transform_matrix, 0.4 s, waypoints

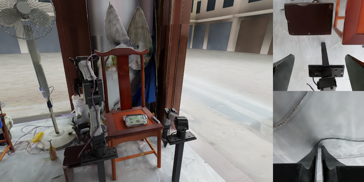R 397 -393 13, 11 1 -99, -4 -100 -1, 6. L 270 323 733, 46 -1 -89, 0 -100 1, 87. Camera -738 280 1094, 90 -28 -34, -30 -95 0
right matrix: 0.993 -0.037 0.110 0.397 -0.039 -0.999 0.010 -0.393 0.109 -0.015 -0.994 0.013; gripper: 0.006
left matrix: 0.889 0.002 0.457 0.270 0.006 -1.000 -0.008 0.323 0.457 0.010 -0.889 0.733; gripper: 0.087

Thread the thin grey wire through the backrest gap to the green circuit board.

right matrix: 0.993 -0.029 0.115 0.395 -0.032 -0.999 0.020 -0.389 0.115 -0.024 -0.993 0.016; gripper: 0.000
